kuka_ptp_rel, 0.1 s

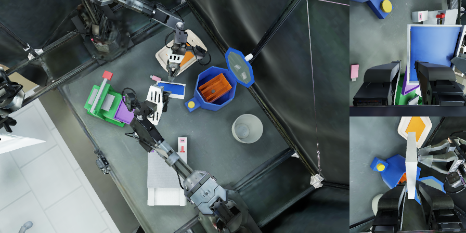R joints 10 24 -21 -45 79 -24, 67 50 230, 66 24 -71, 51 55 66, 14. L joints 43 0 23 -49 68 12, 120 112 187, -47 -54 -70, -45 -53 72, 21. Camera -63 -163 1283, 10 12 -99, 83 -56 1

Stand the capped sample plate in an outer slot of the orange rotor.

R: PTP_REL {A1 -1.47, A2 -1.10, A3 0.55, A4 1.86, A5 -0.52, A6 -4.53}
R: GRIP(0.0)
L: PTP_REL {A1 0.40, A2 -0.24, A3 -0.18, A4 0.12, A5 0.57, A6 -0.04}
L: GRIP(21.8)
